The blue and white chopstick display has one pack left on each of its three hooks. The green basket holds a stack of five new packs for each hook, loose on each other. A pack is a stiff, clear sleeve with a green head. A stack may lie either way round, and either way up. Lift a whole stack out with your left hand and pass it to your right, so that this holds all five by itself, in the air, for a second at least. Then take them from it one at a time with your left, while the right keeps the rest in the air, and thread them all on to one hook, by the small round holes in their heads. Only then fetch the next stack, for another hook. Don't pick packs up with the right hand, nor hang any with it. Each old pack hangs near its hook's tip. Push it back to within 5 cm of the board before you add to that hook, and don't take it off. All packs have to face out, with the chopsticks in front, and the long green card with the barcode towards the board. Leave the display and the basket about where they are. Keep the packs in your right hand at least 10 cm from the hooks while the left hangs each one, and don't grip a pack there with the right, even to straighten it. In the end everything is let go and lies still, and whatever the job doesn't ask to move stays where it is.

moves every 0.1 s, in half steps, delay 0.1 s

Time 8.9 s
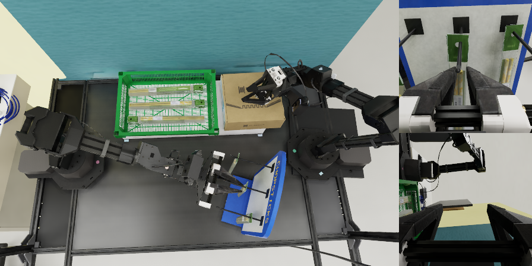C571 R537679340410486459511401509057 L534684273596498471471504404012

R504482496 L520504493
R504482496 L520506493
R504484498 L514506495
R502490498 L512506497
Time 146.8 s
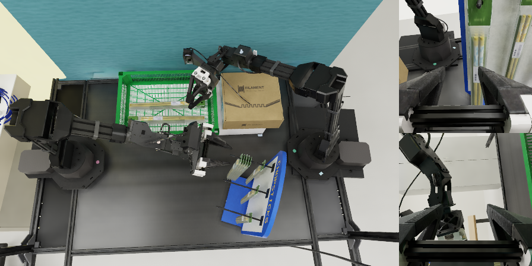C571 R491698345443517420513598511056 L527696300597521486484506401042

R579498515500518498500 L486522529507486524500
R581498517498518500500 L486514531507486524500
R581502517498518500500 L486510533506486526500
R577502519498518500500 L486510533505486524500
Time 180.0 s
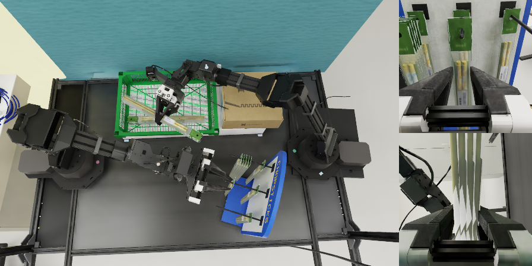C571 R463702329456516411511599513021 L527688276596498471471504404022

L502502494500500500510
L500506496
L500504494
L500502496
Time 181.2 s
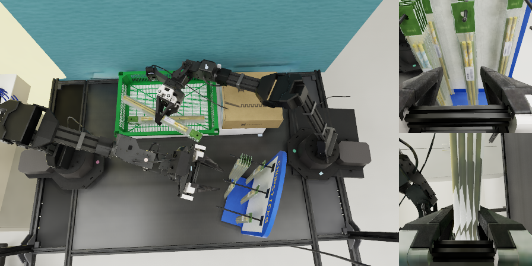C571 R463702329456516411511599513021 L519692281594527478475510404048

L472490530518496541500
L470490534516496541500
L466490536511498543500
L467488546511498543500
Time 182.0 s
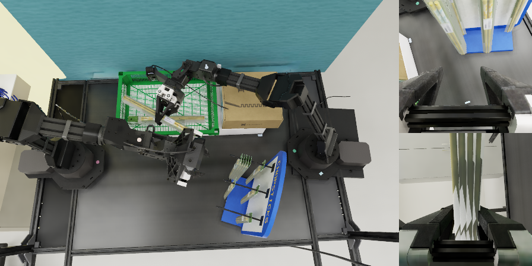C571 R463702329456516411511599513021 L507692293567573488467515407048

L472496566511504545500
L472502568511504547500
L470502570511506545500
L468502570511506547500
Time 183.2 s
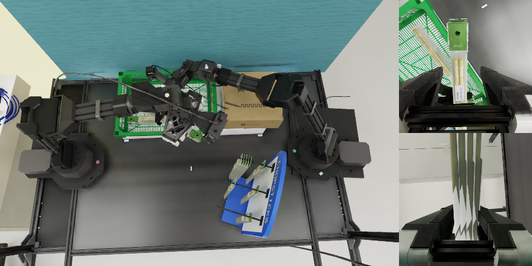C571 R463702329456516411511599513021 L491692319505600498451501413048

L491522511
L489526511500498506500
L489526509500500506500
L489526509502498508500
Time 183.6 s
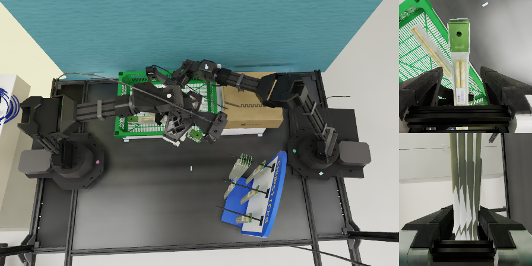C571 R463702329456516411511599513021 L491695320504600498451501413048

L489524509502498508500
L492518508500498506491
L492514508500498504491
L492510508500498504494
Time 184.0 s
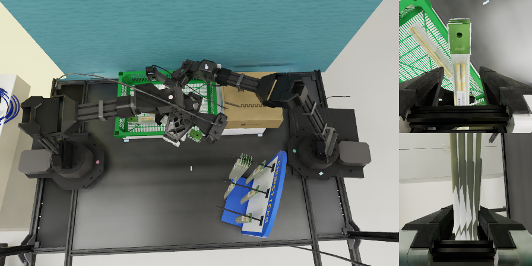C571 R463702329456516411511599513021 L490696320503600499451500413040

L492508508
L492508508
L490508507
L492506506
L496502502
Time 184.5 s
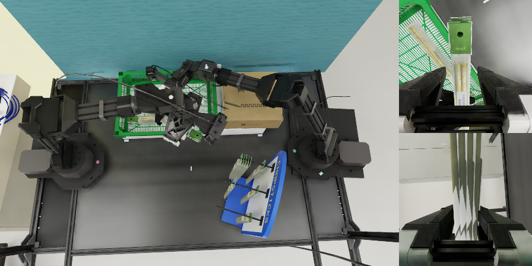C571 R463702329456516411511599513021 L490697321502600499451500413040

hold
hold
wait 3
L500498500500500500461
L500498500500500500461
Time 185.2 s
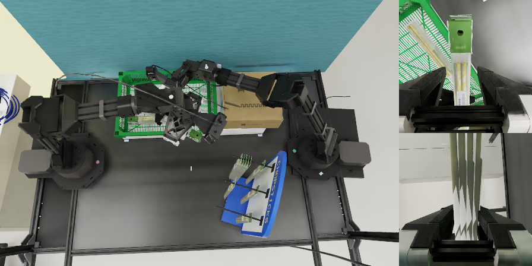C571 R463702329456516411511599513021 L489698321501600499451499413026

L500498500500500500474
L500500500500500500480
L500500500500500500480
L500498500500500500480
R500500500500500500522
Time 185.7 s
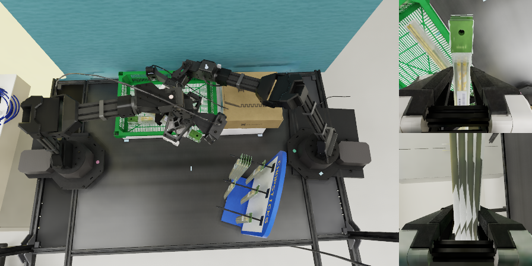C571 R463702329456516411511599513021 L489698321501600499451499413021

R500498502500500500522
R500498502500502500514
hold
hold
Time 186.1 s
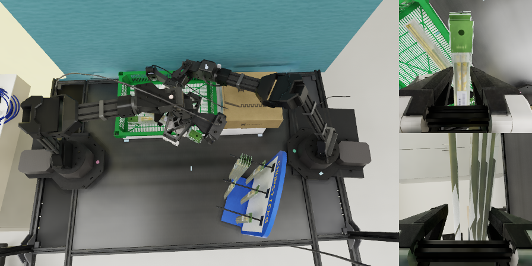C571 R463702329456516412511599513043 L489698321501600498451499413021

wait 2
L491500483
L482502465
L472502440500500494490
L469500420499500490490
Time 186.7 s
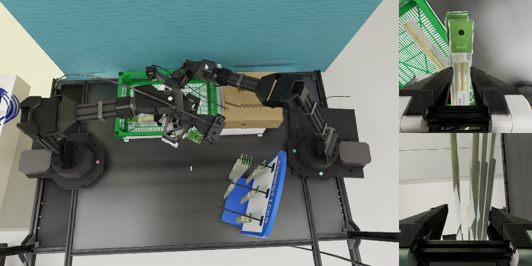C571 R463702329456516412511599513043 L487698318501600499452499412021

L476498436498500492490
R500500500500500500495 L493498447495498480490
R500500502500500500495 L509496454494494468490
R500500500500500500494 L519492451491492457490
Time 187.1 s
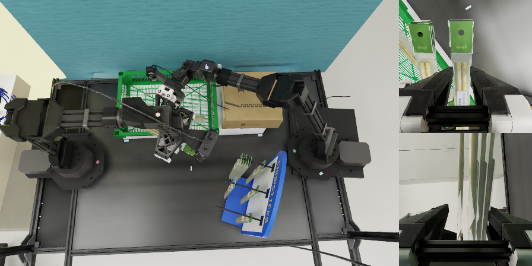C571 R463702329456516412511599513039 L486698308513599497454503411021

R500500500500500500494 L521492445491494457490
R500500498500498500494 L521490445489494457490
R500502500500500500494 L523490447489492457490
R500502500500500500494 L521488449487492457490
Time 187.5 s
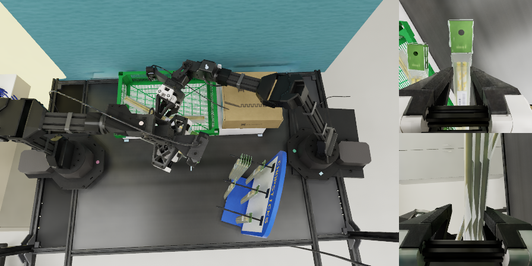C571 R463702329456516412511599512031 L491696300538592493460510409021

R500502502500500500494 L521488451487494457490
R500500500500500500494 L521488453487494455490
R500502500500500500494 L521488455487494455490
R500500498500500500494 L521490457487494457490
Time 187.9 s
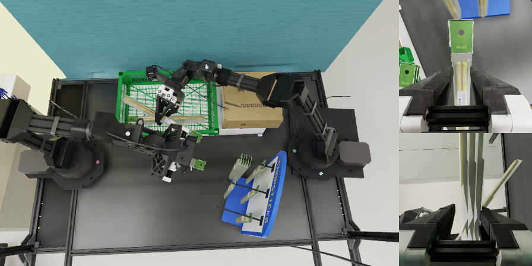C571 R463702329456516412511599513022 L496694292562578488467512406021

R500500500500500500494 L520490461487496457490
R500502502500500500494 L522492465487498457490
R500500500500500500494 L524490469487498457490
R500500500500500500494 L524488473485500457490
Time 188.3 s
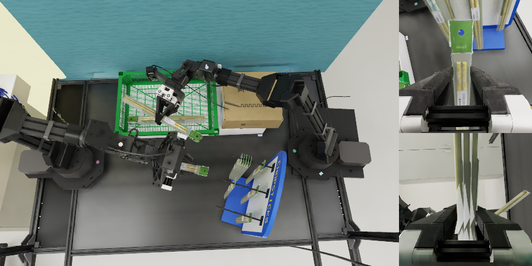C571 R463702329456516412511599513015 L501691287580558485473513405021

R500500500500500500495 L524490475485502457490
R500500500500500500495 L521488477485502457490
R500498500500500500507 L519488479482504459490
L517490481480506461490
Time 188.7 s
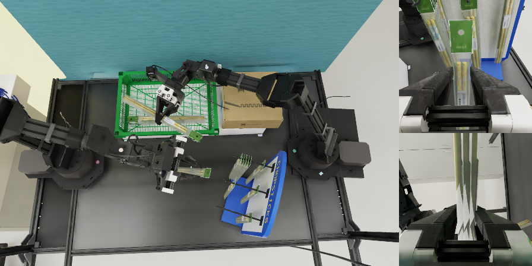C571 R463702329456516412511599513015 L506686284592533481476511403021

L515494485480510461490
L515494489484512461490
L516496499482510463490
L520506493485508475490
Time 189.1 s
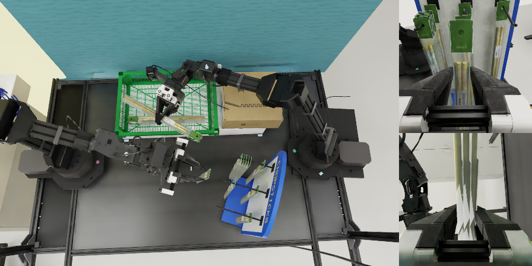C571 R463702329456516412511599513015 L509682282596507473473506404021

L523514491491504487490
L521520489
L519512487
L519508485498502496490
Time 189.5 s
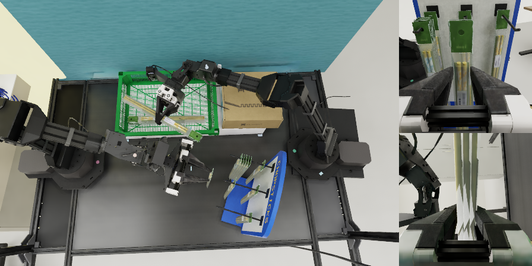C571 R463702329456516412511599513015 L512684282596501472472503404021

L517504483498502496490
L517504483498504496490
L517504483
L511502487
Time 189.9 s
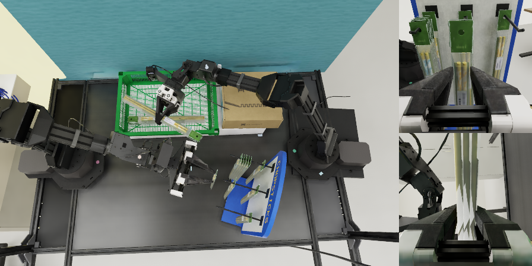C571 R463702329456516412511599513015 L515685280596500472472504404021

L507502488
L503500490
L503500490
L501498490
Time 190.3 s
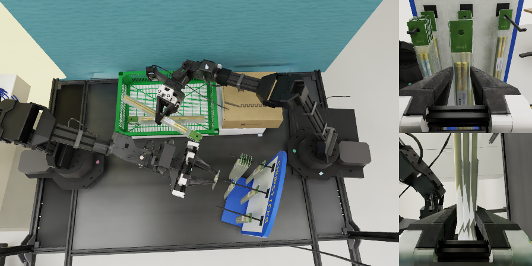C571 R463702329456516412511599512015 L516685280596499472472504404021

L503498490
L501502490
L500498494
hold
hold
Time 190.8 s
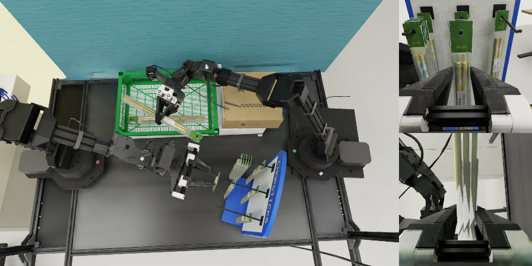C571 R463702329456516412511599512015 L516685279596499471471504404021

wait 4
L506502498
L510504497
L510502495
L510502495
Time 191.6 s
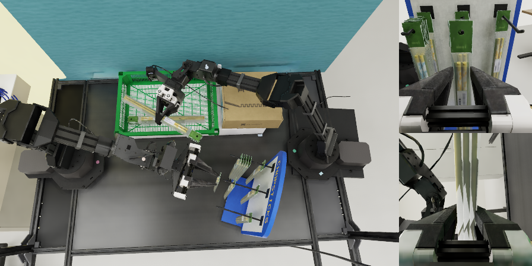C571 R463702329456516412511599513015 L517685279596499471471503404021

L512506495
L510506493
L510508495
L512504493
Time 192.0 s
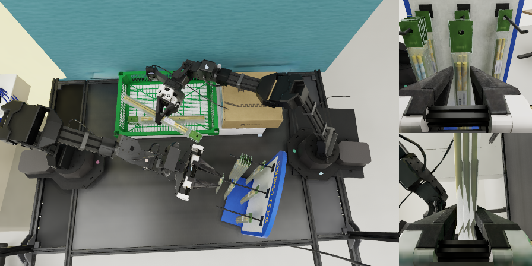C571 R463702329456516412511599513015 L519686278596499471471502404021

L512504495
L506502494
hold
hold
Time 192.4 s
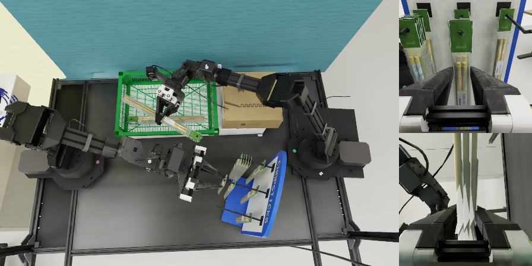C571 R463702329456516412511599513015 L521687278596499471471502404021

hold
hold
hold
hold
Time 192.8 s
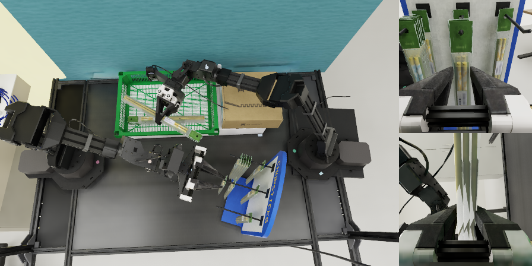C571 R463702329456516412511599513015 L521687277596499471471503404021

hold
L506504500
L512506497
L520508493
L527504492
L527504490
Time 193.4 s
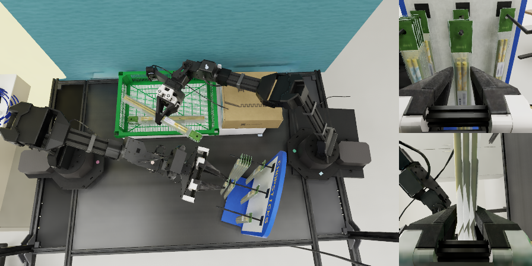C571 R463702329456516412511599513015 L524687276596498471471503404021

L527504492
L516504495500500500514
L506504496500500500512
L502502498500500500510
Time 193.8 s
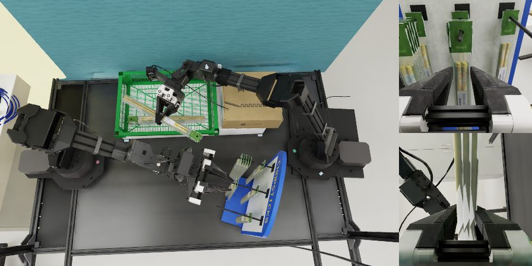C571 R463702329456516412511599513015 L527688275596498471471503404031

hold
hold
hold
L480502507500498500517
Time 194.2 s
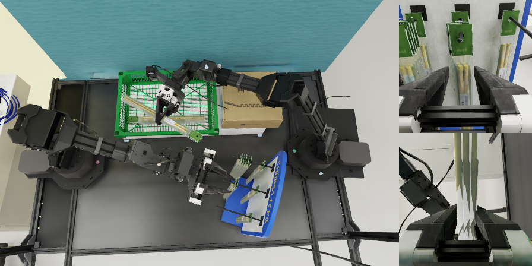C571 R463702329456516412511599513015 L527688275596498471471503404031

L461502514500498500517
L453504517507496514510
L455502519515494525500
L465508522520492535500
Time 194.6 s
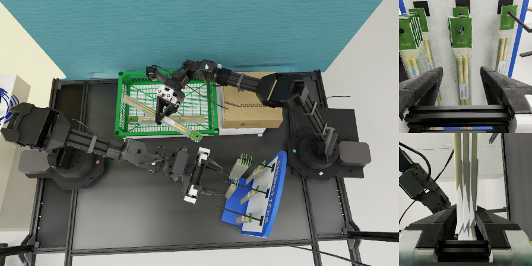C571 R463702329456516412511599513015 L522688278596505473473505404047

L470510524522490539500
L472514524521492543500
L474506526517492543500
L472498532518496541500
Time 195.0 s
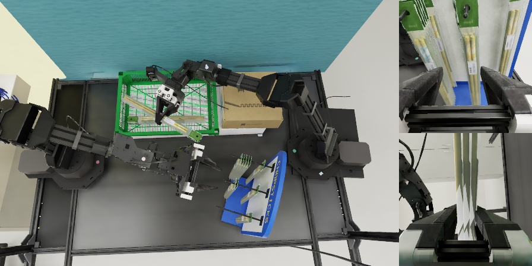C571 R463702329456516412511599513015 L517693282592533480475511404047

L470498536516496541500
L466496538511498543500
L467494548511496543500
L467492556513498543500
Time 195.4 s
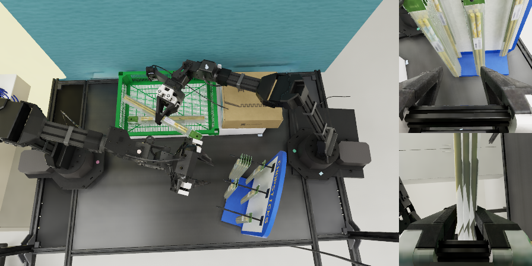C571 R463702329456516412512599513015 L512694287580558485471515405047

L466494560513500543500
L468494562513502543500
L468494566511502545500
L470500568511502547500
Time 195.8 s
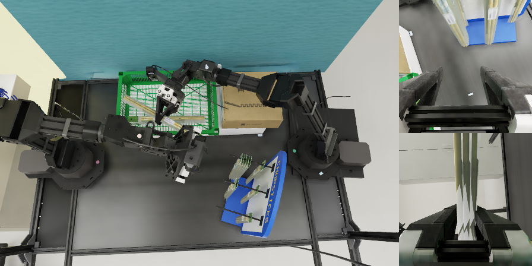C571 R463702329456516412511599513015 L505693296562578489465515407047

L470502572511504547500
L470500572511506545500
L466500572511506547500
L462498572509504547500
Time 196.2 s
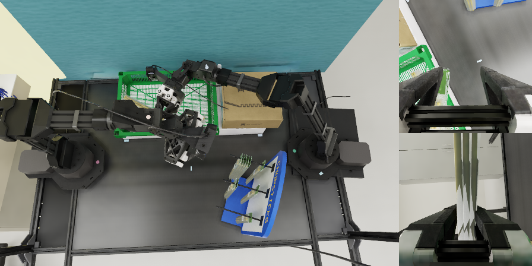C571 R463702329456516412511599513015 L499693307538592493457511410047

L460496570509504547500
L458496566509504545500
L461498556508504541500
L467502544506502532500
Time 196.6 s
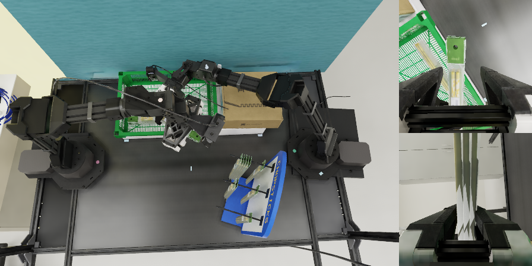C571 R463702329456516412511599513015 L492692317513599497452504413047

L478510529503500520500
L485520517501498512500
L489520513502498508500
L489522511502498506500
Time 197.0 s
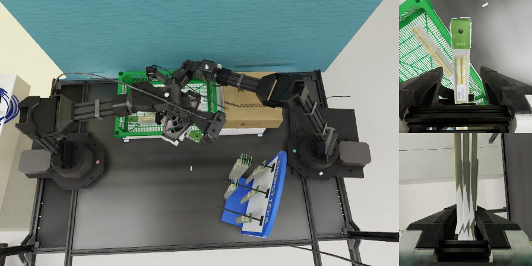C571 R463702329456516412511599513015 L490693320506600498451501413047

L489526511500498508500
L489526511500498506500
L487526511500498508500
L487524511500498506500
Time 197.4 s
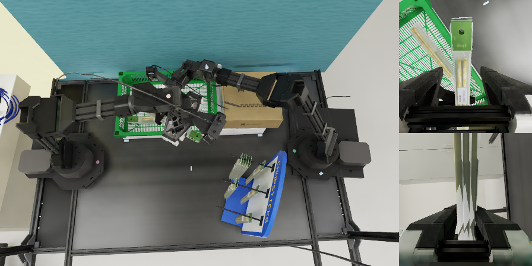C571 R463702329456516412511599513015 L490696321504600498450501413047

L487516509500498506492
L492512508500498506491
L492510508500496506494
L491508509
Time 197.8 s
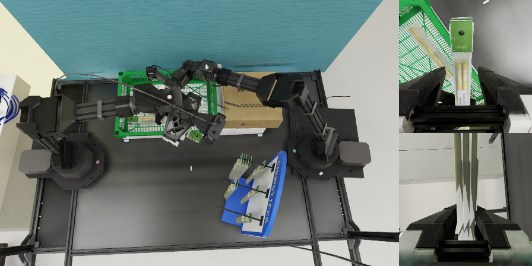C571 R463702329456516412511599513015 L490698321503600498450500413040

L490506507
L492506508
L494504504
L496502500
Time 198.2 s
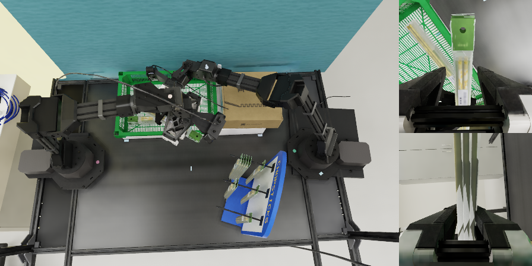C571 R463702329456516412511599513015 L489698322501600498451499413040

hold
hold
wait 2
L500500500500500500460
L500500500500500498460
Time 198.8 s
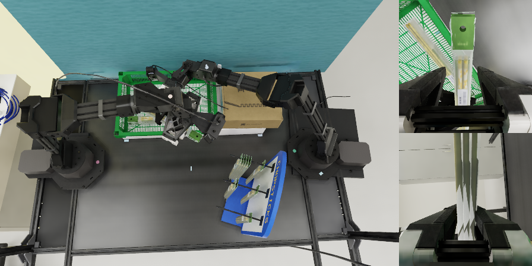C571 R463702329456516412511599513015 L488699322501600498451499413026

L502498500500500498474
L500498498500502498480
L500498498500502500480
L500498500500502500480
R500498500500500502522
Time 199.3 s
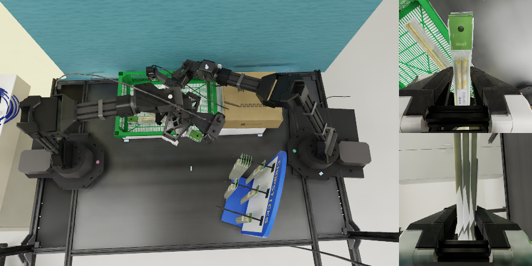C571 R463702329456517412512598513015 L489699322501600498451499413021

R500498500500500502522
R500502502500500500514
hold
hold
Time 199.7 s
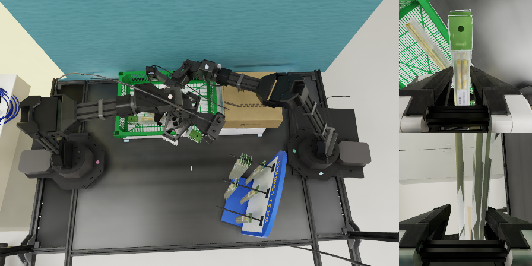C571 R463702329456516412511599512037 L488699322501600498451499413021

hold
hold
L491500483
L482502465
L473502442500498494490
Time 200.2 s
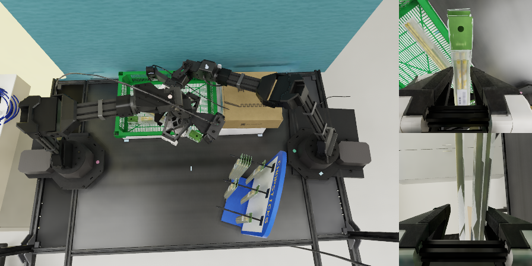C571 R463702329456516412511599512037 L487699321500600498451499413021

L469500422499498490490
L478498437498500492490
R500502502500500500495 L495498446497498482490
R500500500500500500495 L513498451494494470490
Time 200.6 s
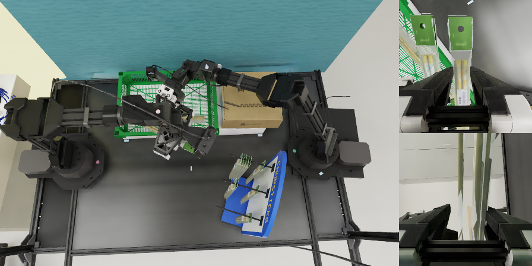C571 R463702329456516412511599512035 L484699310507600498452501412021

R500502500500500500494 L523494447490492459490
R500500500500500500494 L527490444491492455490
R500500500500500500494 L525490443489492457490
R500500500500500500494 L525490445489492457490
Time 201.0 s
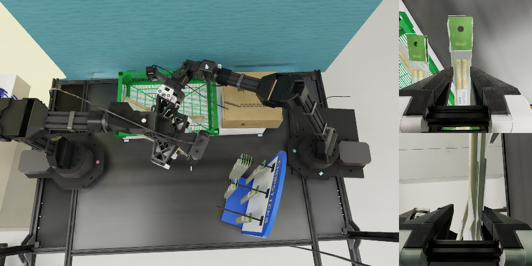C571 R463702329456516412511599512027 L489697302532594494458509410021

R500500500500500500494 L525490449487492457490
R500500502500500500494 L525488449487494457490
R500502500500500500494 L525490451487494457490
R500502500500500500494 L523492453487494457490
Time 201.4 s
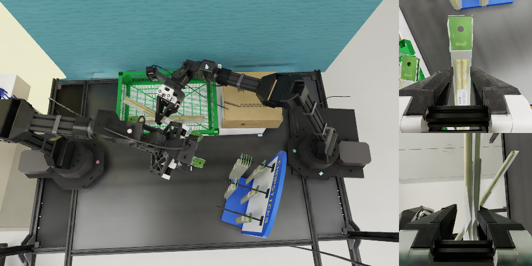C571 R463702329456516412511599512018 L494695295556582490465512407021

R498500500500500500494 L525492455487496457490
R498500500500500500494 L525494457487496457490
R498500500500500500495 L526492464485498457490
R500502502500500498495 L528492468485498457490
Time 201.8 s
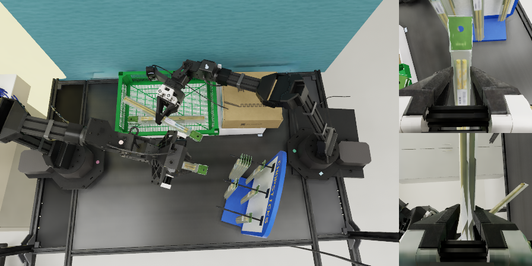C571 R463702329456516412511599513010 L499693288576564486471513405021

R500500500500500500495 L526492472485500457490
R500500502500500500495 L526492474485502457490
R500502498500500500495 L524490475482504459490
R500502500500500500507 L523490479482504459490
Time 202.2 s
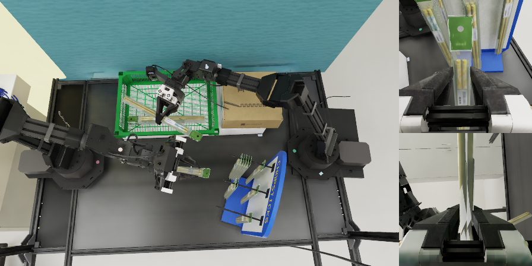C571 R463702329456516412511599513008 L504689285590539481475512404021

L521494481480506461490
L519496483480510461490
L517498487484512463490
L518496495482510463490
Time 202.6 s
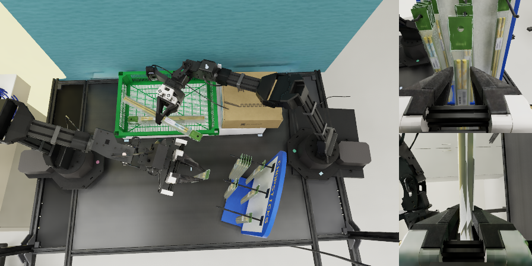C571 R463702329456516412511599513009 L508684282596513475474507404021

L523506491485506477490
L525516487491504489490
L525522487494502498490
L525514487
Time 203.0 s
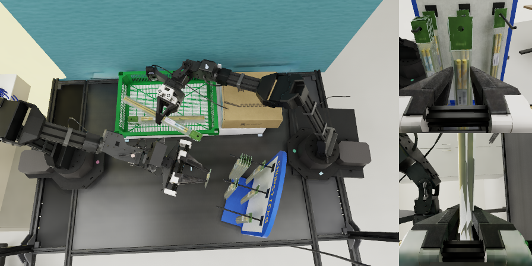C571 R463702329456516412511599513009 L511685281596502472472504404021

L523510485498502496490
L521506485
L521506485498502496490
L519506483
